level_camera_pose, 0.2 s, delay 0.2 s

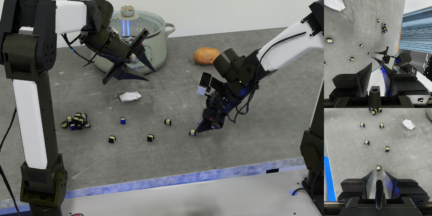R 100 718 1049, -56 82 13, 22 -1 98, 26. L -33 571 1063, 72 67 17, 65 -74 15, 26. Camera 748, 0 53 85, 100 0 0
R525680512444582513522499598026 L492643516572567517565426515026

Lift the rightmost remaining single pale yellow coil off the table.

R524682513444582514522499598027
